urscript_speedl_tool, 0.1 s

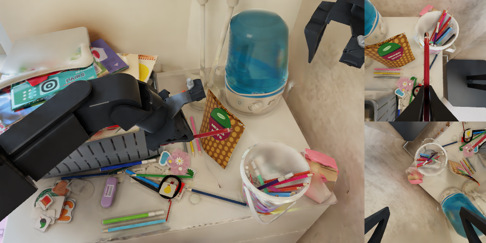R 252 317 362, 0 100 0, -84 0 55, 99. L 10 491 359, 63 77 13, 20 0 -98, 7. Camera 765, 0 78 63, 100 0 0

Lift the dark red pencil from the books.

speedl(in_tool([-0.013, 0.014, 0.004, -0.05, -0.05, -0.09]), a=5) # right
rq_move(2) # right
speedl(in_tool([0.000, 0.000, 0.000, 0.00, 0.00, 0.00]), a=5) # left
rq_move(255) # left
